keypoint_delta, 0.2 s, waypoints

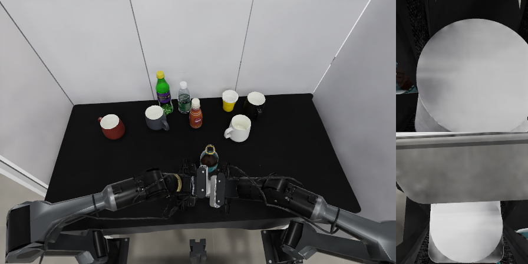R 24 659 238, -74 61 26, 4 -35 93, 53. L -4 686 255, 47 83 31, -3 37 -93, 71. Camera 866, 0 83 55, 100 0 0

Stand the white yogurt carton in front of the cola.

R500500500501495513499505487 L489500499494512470498494524
